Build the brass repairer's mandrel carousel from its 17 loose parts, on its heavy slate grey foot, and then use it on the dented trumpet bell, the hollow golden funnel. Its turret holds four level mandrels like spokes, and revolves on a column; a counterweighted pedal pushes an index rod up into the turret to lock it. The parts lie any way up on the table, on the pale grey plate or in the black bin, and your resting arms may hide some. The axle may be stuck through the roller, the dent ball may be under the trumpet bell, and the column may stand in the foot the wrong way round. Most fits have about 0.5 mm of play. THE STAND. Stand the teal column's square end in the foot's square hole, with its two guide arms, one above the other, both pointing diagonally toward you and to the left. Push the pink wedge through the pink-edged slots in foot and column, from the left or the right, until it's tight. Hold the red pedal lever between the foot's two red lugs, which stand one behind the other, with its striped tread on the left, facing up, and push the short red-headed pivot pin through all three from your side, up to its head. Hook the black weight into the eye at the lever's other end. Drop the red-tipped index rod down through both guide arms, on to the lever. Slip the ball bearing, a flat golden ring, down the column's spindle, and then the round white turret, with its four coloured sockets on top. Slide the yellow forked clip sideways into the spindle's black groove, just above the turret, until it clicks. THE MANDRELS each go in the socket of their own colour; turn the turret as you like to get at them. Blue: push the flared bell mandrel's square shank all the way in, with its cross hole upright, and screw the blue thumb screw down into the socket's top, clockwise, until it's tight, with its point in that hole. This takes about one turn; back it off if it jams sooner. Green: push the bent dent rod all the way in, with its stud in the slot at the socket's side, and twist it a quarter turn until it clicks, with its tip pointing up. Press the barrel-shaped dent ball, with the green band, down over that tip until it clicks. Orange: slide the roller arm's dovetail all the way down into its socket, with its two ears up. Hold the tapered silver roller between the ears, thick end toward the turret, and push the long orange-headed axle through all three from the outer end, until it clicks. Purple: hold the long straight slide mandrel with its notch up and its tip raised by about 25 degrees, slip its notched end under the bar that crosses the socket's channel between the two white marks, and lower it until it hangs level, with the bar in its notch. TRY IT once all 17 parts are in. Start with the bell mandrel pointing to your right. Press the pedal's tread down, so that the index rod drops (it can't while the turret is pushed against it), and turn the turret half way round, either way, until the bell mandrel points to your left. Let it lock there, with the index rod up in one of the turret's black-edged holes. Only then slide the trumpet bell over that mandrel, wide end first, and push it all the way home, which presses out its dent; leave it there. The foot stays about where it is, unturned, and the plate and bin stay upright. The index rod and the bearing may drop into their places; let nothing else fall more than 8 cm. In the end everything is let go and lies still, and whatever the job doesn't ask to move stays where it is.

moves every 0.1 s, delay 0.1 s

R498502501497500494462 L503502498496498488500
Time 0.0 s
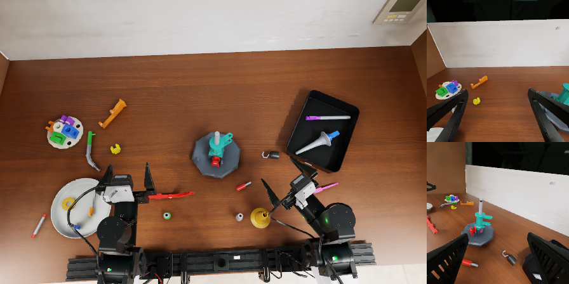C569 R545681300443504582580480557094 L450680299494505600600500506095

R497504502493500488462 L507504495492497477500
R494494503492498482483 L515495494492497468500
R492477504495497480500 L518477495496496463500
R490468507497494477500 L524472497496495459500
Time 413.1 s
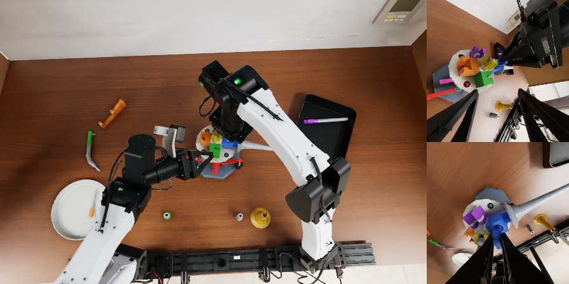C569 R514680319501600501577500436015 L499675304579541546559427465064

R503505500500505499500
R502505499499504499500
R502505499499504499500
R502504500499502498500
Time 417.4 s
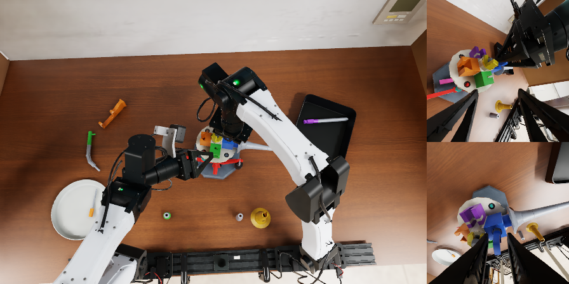C569 R515682319503600501589498455031 L499675304579541546559427465064

hold
hold
hold
R500496500 L484510505501497507474
R500491500501500502500 L467519509502493514474
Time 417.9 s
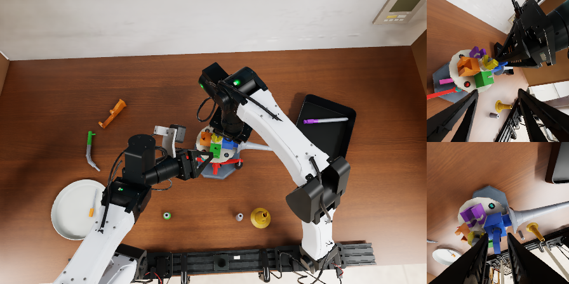C569 R515682319502600501589499455031 L499675304578542546559427466057

R500486498502500503500 L451521518503490520487
R501484496502500503500 L442518525505488522500
R494479496500502509500 L435513530505488524500
R488476497498504514500 L430512531504488526500
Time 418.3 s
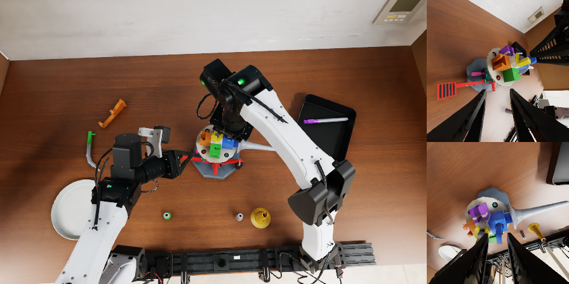C569 R515677319498600505589504455031 L484683308564557552575438477039

R494477496493510521533 L426512527501490526500
R504479495487515526533 L424511524498491527500
R516486493482520529515 L422511519496493526500
R517496490479521530500 L422511516494494525500
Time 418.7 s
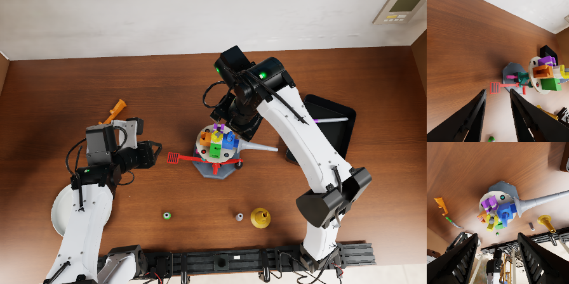C569 R514668320477597504581521445064 L461689315541572556590456491039

R516507484478519530500 L420512512491495524500
R516511483478518530500 L421512509489497523500
R515512481480516527500 L420513507488498521500
R513511481482514525500 L420515505487498520500
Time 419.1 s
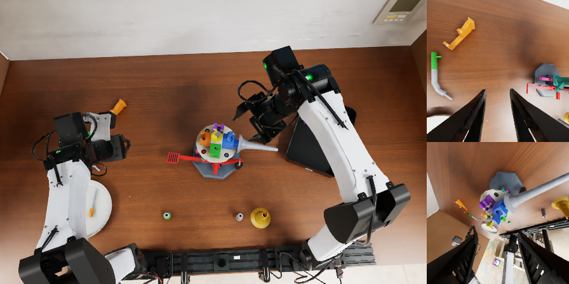C569 R522668318450587499558532425064 L436693319520585549597476503039

R509511482485511522500 L423518504487499517500
R508511483487509520500 L427520503487499515500
R508512484488508516500 L436521505489499512500
R508514484489507512500 L444522506491499510500
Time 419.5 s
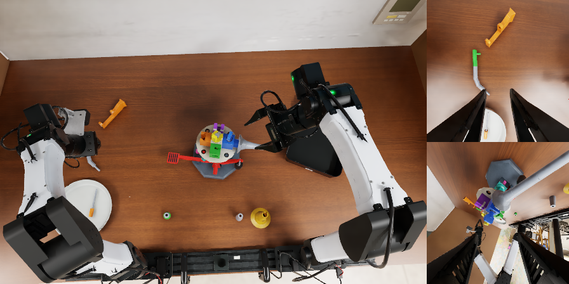C569 R527670314434575499540533415064 L412699321505593537599491510039

R504511488491504508500 L458525508493500507500
R501508491493502506500 L468527510495500505500
R499507495494501504500 L483529508496501503500
R500508495495500503500 L494529505496501501500
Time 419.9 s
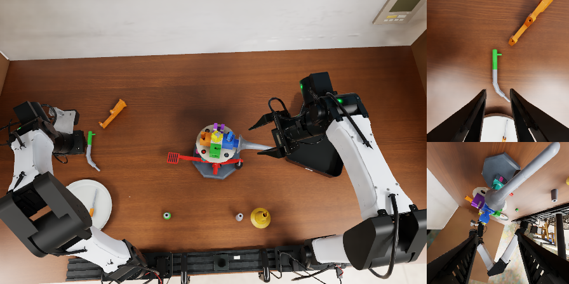C569 R529671312429570499534532411064 L400707323499595531599497511039

R500508496495500503500 L498520501496501500500
R500508496495500503500 L500514499496500500500
R500507497496500502500 L500510498
R500505498497500501500 L500509498
